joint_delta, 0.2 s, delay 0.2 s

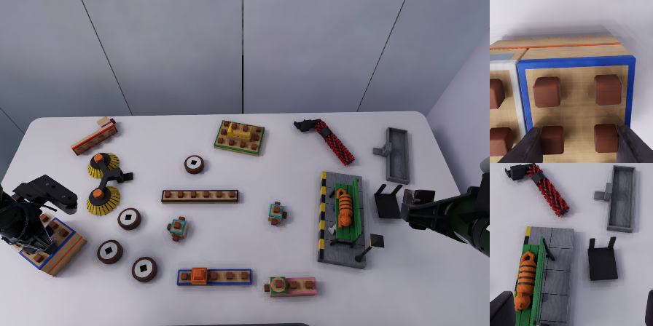R joints -6 38 -41 1 52 -1, 208 -328 285, 70 -6 -72, -10 -100 -1, 77. L joints 21 90 -44 1 48 50, 231 383 79, -2 0 -100, -54 -84 1, 45. Camera 2 -33 704, 55 -1 -83, -2 -100 0

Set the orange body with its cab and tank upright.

R500500500500500500501 L497499499504512495455
